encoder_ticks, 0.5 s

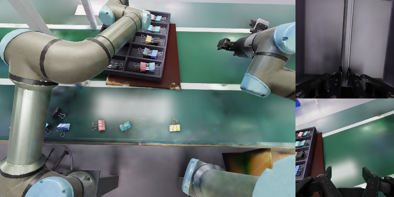R joints 67 -94 124 -157 -75 181, 578 -333 251, 63 0 -77, -24 -95 -20, 73. L joints 70 -37 52 -105 -90 77, 811 162 54, -1 0 -100, 99 -10 -1, 13. Camera 79 19 748, 44 0 -90, 2 -100 1
2808,977,3461,260,1190,4106,73,2848,1628,2645,852,1021,2928,13

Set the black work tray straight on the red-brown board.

2808,977,3461,260,1190,4106,73,2796,1588,2712,816,1019,2692,0
